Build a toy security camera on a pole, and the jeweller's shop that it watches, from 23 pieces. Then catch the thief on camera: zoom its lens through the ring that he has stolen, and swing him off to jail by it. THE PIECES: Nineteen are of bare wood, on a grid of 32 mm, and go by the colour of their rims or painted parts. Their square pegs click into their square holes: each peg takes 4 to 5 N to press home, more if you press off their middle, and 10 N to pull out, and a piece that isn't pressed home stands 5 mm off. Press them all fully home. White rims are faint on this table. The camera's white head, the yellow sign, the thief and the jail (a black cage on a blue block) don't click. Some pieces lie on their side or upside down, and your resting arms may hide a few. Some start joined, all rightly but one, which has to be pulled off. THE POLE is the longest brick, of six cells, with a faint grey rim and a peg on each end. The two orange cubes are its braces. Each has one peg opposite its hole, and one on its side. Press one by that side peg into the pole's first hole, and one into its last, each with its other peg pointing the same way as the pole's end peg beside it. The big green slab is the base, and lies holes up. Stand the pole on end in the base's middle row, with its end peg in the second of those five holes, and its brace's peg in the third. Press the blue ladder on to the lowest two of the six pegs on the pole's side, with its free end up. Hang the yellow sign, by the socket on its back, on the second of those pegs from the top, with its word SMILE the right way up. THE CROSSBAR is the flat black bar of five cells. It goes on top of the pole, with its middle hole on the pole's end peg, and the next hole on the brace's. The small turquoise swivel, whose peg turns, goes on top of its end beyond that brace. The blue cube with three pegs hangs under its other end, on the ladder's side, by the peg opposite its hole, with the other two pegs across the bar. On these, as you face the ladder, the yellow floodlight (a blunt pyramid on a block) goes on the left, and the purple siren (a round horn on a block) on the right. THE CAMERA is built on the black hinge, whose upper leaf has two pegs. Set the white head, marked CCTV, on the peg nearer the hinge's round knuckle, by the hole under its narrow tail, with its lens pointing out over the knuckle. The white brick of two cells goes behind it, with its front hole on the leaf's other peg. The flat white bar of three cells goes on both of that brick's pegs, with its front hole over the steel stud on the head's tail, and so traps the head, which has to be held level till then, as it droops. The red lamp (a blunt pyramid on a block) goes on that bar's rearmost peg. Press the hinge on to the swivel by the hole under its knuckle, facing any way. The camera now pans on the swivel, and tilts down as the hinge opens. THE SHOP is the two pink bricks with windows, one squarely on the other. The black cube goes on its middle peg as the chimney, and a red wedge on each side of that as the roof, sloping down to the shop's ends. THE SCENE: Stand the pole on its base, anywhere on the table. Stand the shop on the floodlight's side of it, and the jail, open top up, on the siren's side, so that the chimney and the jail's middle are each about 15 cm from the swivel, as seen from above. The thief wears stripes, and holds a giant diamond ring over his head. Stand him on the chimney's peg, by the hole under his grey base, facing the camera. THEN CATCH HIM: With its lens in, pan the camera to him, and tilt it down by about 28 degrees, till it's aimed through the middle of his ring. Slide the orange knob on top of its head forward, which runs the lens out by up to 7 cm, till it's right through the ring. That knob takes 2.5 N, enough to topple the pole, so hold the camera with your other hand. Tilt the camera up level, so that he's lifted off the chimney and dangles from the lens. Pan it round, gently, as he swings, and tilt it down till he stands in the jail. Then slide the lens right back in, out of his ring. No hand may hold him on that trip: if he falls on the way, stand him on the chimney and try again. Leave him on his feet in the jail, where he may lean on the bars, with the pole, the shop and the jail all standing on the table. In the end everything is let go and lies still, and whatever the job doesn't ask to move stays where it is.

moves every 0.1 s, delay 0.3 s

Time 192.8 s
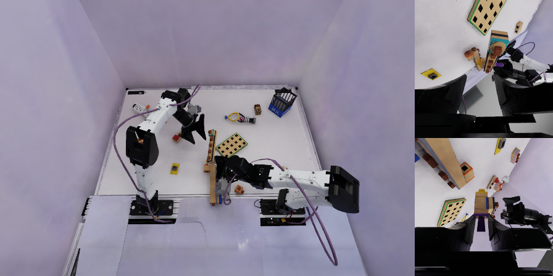C559 R507707342434561544431427499031 L488698363559578479579439495068

L510498491491497496500
L510499489492498496500
L510499489492498496500
L510501489492498496500
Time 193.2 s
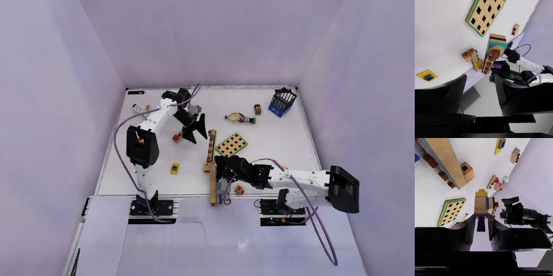C559 R507707342434561544431427499031 L490698364561577479578438499068

L508498490492498496500
L506495491493498496500
L505493491493499496500
L504493491493499496500
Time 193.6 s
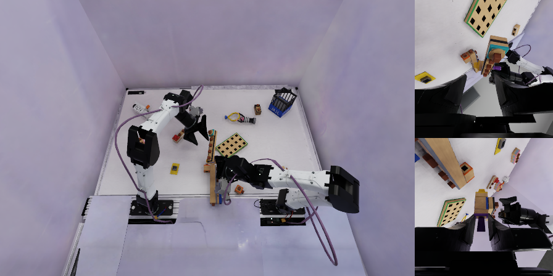C559 R507707342434561544431427499031 L492700363561576478578438500068

L504493490493499496500
L504493490493499496500
L504493490493499496500
L503494490492499497500
L503493490492499497500
L503494490493499497500
L502495491493499498500
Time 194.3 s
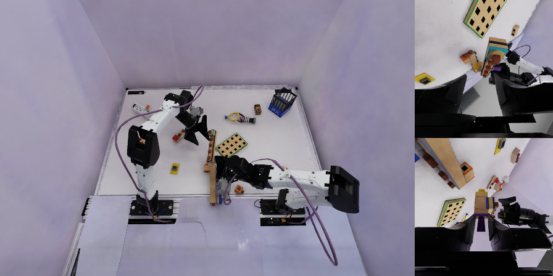C559 R507707342434561544431427499031 L492700363562576479578437500068

L502495491493499498500
L502496491494499498500
L501496491494499498500
L501496491494499498500
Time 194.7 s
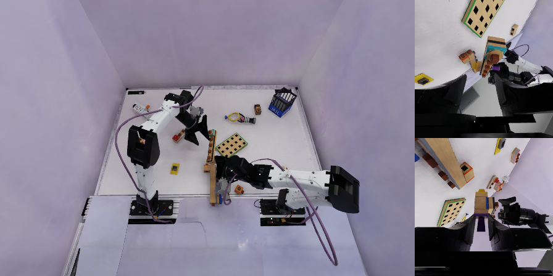C559 R507707342434561544431427499031 L493700363562575478577436500068

L502495492494499498500
L502494493494499498500
L502494493495499498500
L502494493495499498500
L502494493495499498500
L502494493495499498500
L502495493495499498500
L501495493495499498500
L501496494496500499500
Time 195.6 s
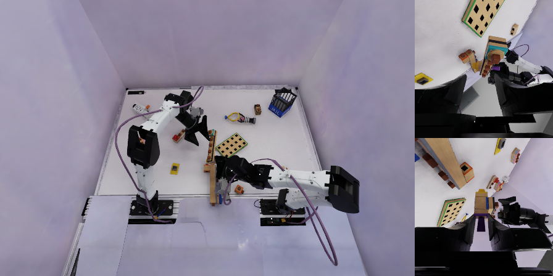C559 R507706342434561544431427499031 L493700363562575478577436501068

L500497494496500500500
L500497495497500500500
L500498496
L500498497
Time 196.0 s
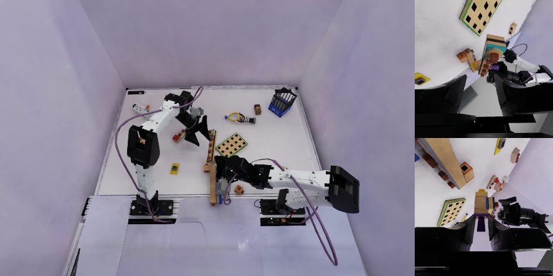C559 R507706342434561544431427499031 L493699362564574477576435503068

L507503495499501499500
L513508494500501498500
L513508494
L514508496501501498500
L513505500503500497500
L512507500502500497500
L509504499
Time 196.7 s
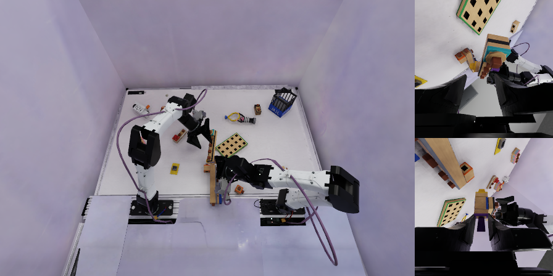C559 R507706342434561544431427499031 L496702360563573474576435502068

L508502500502500498500
L507502501
L507503499
L506502499
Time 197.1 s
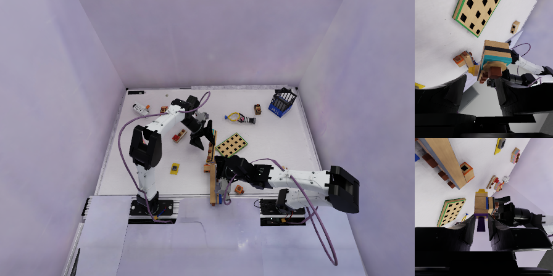C559 R507706342434561544431427499031 L499705359563573474576435501068

L506503499
L506503499
L504502500
L502500500
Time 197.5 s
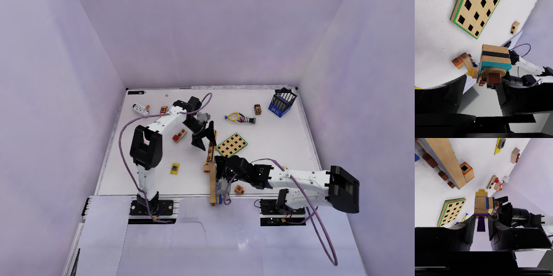C559 R507706342434561544431427499031 L501706359564573475575434500068

L501498501
hold
hold
hold
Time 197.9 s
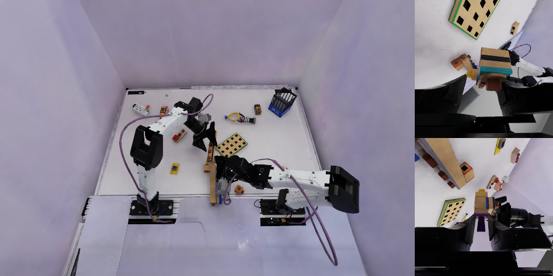C559 R507706342434561544431427499031 L502707358564573475575434500068

hold
L501499498
L503500495
L503500495
L504497494
L503496495
L502495496
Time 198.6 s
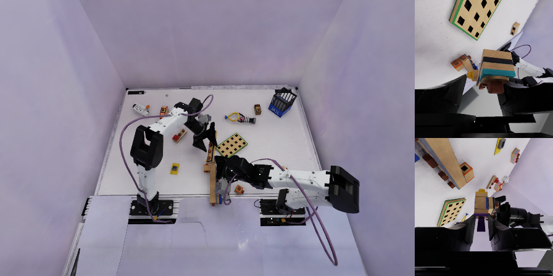C559 R507706342434561544431427499031 L502708358564573475575434501068

L501494498
L501494500
L501494500
L500494500
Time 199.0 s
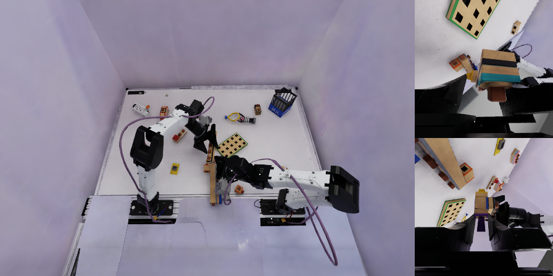C559 R507707341434561543432427499031 L503709356564573474575434502068

L500494500
L500494500
L500494500
L500494500
L500494500
L500494500
L500495500
L500496500
L500498500
hold
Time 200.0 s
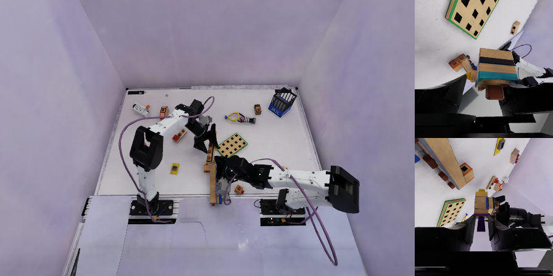C559 R507706341434561543432427499031 L503708356564572475575434501068

hold
hold
L500501500500500500460
L500501500500500500460
L500501500500500500460
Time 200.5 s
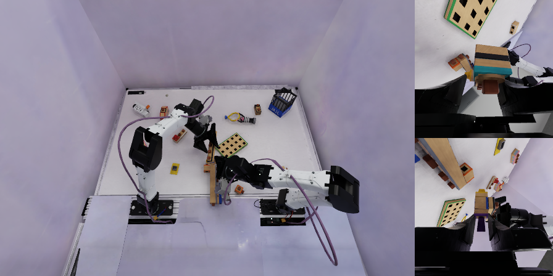C559 R507706341434561543432427499031 L503707356565572476575434500068

L499501500500500500466
L499501500499499500466
L500501500499499500467
hold
